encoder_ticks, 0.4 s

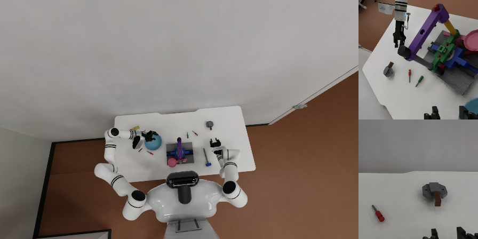R joints 52 104 -58 79 164 87 183, 372 -302 53, 85 4 -53, 7 -100 4, 34. L joints -42 -76 103 52 -106 -85 142, 398 173 244, 7 -67 -74, -55 59 -59, 38. Camera 74 11 1396, 36 -2 -93, -10 -100 -1
2635,3233,1388,2942,3912,3034,4127,34,1569,1182,3216,2644,837,1081,3665,38

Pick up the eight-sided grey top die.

2555,3231,1432,2842,3851,3006,4119,34,1569,1182,3216,2644,837,1081,3665,39
